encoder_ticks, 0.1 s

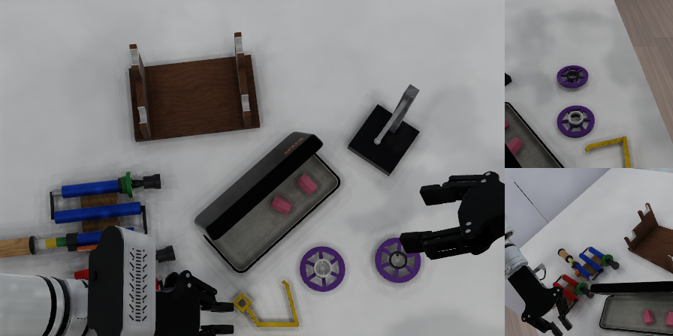R joints 6 99 -73 -89 -95 -97 137, 273 -166 173, 15 77 -62, 69 -53 -49, 62. L joints -12 -119 92 78 118 87 -87, 221 45 59, -11 -70 -71, -99 15 0, 17. Camera 152 22 924, 25 -4 -97, -16 -99 0
2112,3175,1219,1034,970,941,3612,62,1906,694,3097,2935,3386,3040,1056,17

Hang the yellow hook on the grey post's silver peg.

2120,3152,1217,1018,957,932,3658,62,1904,667,3115,2904,3407,3009,1072,15
